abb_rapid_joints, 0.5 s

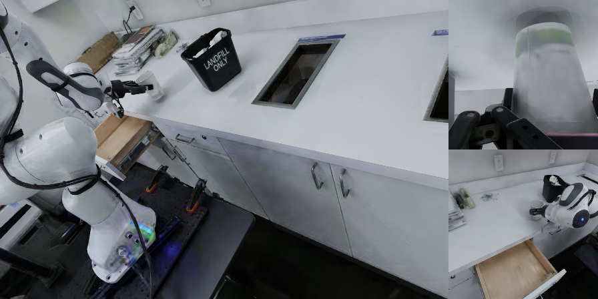R joints 55 22 -6 -126 -93 132 142, 505 362 80, 83 -20 -52, 25 97 2, 77. Camera -19 -665 533, 41 63 -66, 51 -76 -41
MoveAbsJ [54.9,22.1,-5.8,-125.8,-92.9,132.0,142.2], vmax, fine, tool0;
g_MoveTo 76.7;

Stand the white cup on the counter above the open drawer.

MoveAbsJ [55.1,17.6,-5.6,-128.1,-89.9,131.2,137.6], vmax, fine, tool0;
g_MoveTo 77.3;
